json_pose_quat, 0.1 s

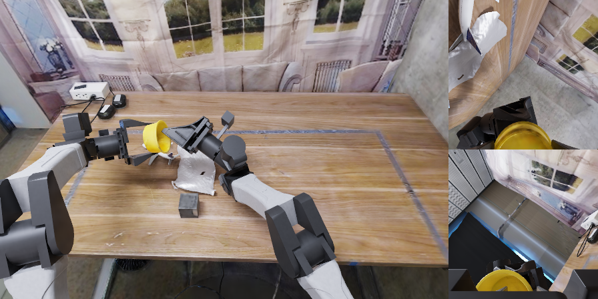R 564 190 180, 47 80 37, 61 1 -79, 37. L 547 225 177, 50 -84 -22, 61 16 78, 71. Camera 40 18 669, 69 2 -72, 2 -100 -1
{"right": {"position": [0.564, 0.190, 0.180], "rotation": [0.711, -0.560, -0.004, -0.426], "gripper": 0.037}, "left": {"position": [0.547, 0.225, 0.177], "rotation": [0.622, 0.649, 0.436, -0.035], "gripper": 0.071}}

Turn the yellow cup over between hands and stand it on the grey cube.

{"right": {"position": [0.565, 0.193, 0.160], "rotation": [0.701, -0.578, 0.005, -0.418]}, "left": {"gripper": 0.031}}
